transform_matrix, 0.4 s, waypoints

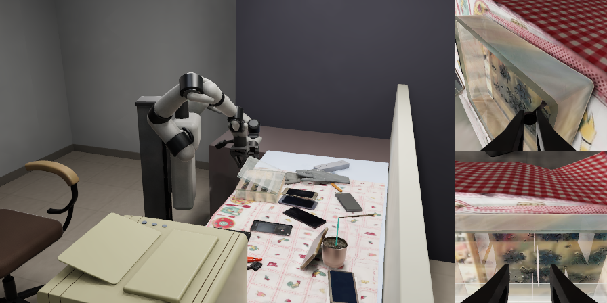R 288 -19 116, 5 -2 -100, 23 97 0, 30. L 336 84 59, -7 -80 -60, 6 60 -80, 9. Base. Camera 268 -1808 829, -2 94 -34, 100 2 0
right matrix: -0.971 0.233 0.055 0.288 0.232 0.972 -0.017 -0.019 -0.057 -0.004 -0.998 0.116; gripper: 0.030
left matrix: -0.996 0.057 -0.069 0.336 0.090 0.596 -0.798 0.084 -0.005 -0.801 -0.599 0.059; gripper: 0.009
base: 0.000 0.000 0.000

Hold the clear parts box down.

right matrix: -0.971 0.234 0.054 0.288 0.233 0.972 -0.017 -0.019 -0.056 -0.004 -0.998 0.116; gripper: 0.015
left matrix: -0.996 0.059 -0.064 0.337 0.087 0.608 -0.789 0.084 -0.007 -0.791 -0.611 0.054; gripper: 0.000
